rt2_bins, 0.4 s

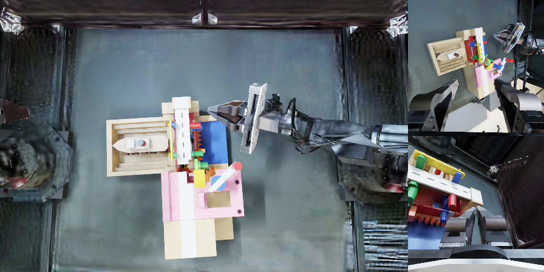R 121 -27 170, 29 89 -35, 84 -6 54, 0. L 61 251 400, 1 -55 -83, -9 -83 55, 58. Camera 0 1 699, 12 0 -99, 1 -100 0

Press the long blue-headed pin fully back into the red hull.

0 111 113 194 147 117 140 255 128 128 128 128 128 128 11
